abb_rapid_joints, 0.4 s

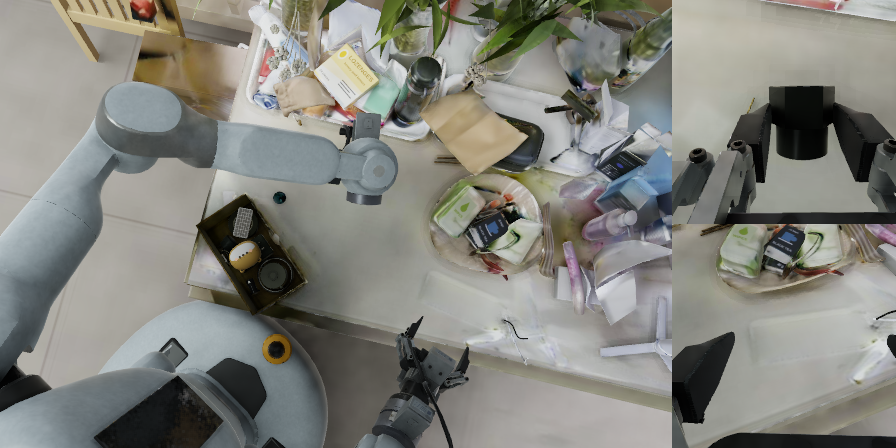R joints -92 78 31 117 5 -30 -7, 412 -216 140, 79 12 -59, 16 -99 2, 98. L joints -1 -71 65 -65 -143 -4 -69, 563 137 52, 21 19 -96, 63 -78 -1, 41. Camera 324 -27 1220, 9 9 -99, 69 -73 -1
T_ROB_R: MoveAbsJ [-92.2,78.4,30.9,116.6,4.8,-30.5,-6.7], vmax, fine, tool0;
T_ROB_R: g_MoveTo 98.4;
T_ROB_L: MoveAbsJ [-1.4,-70.5,65.1,-64.9,-142.6,-4.2,-69.2], vmax, fine, tool0;
T_ROB_L: g_MoveTo 41.4;

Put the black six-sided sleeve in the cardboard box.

T_ROB_L: MoveAbsJ [-5.1,-55.0,64.6,-94.5,-142.8,-13.2,-79.0], vmax, fine, tool0;
T_ROB_L: g_MoveTo 0.0;
